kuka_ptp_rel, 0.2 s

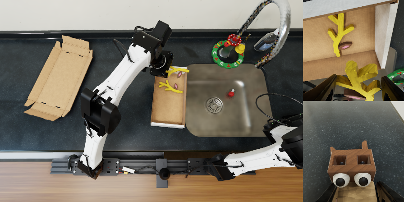R joints -61 122 44 54 20 11, 176 -700 21, 10 -92 -39, -100 -9 -3, 42. L joints -31 132 126 -68 20 -104, 405 -65 129, 4 -42 -90, 94 -30 18, 54. Camera 90 1 780, 26 1 -96, 0 -100 -1

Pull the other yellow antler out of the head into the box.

R: PTP_REL {A1 0.01, A2 -0.10, A3 -0.01, A4 -0.08, A5 0.04, A6 -0.07}
R: GRIP(35.0)
L: PTP_REL {A1 -0.05, A2 0.45, A3 -0.38, A4 0.00, A5 -0.33, A6 -1.04}
L: GRIP(47.3)
